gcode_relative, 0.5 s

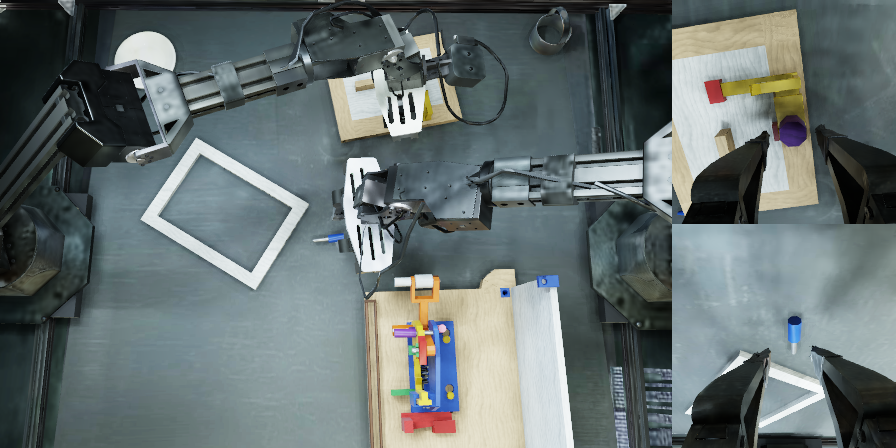R 38 -1 44, -3 28 -96, -99 -12 -1, 29. L 223 -93 49, 3 -23 -97, -99 -12 0, 37. Camera -122 3 857, 20 0 -98, 1 -100 0

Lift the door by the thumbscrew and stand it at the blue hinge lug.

T1 G91 G1 X-2.8 Y-1.1 Z-14.3 A-0.6 B-0.2 C0.6 S28.8
T2 G91 G1 X0.1 Y-2.0 Z-10.2 A0.0 B0.0 C0.0 S35.1
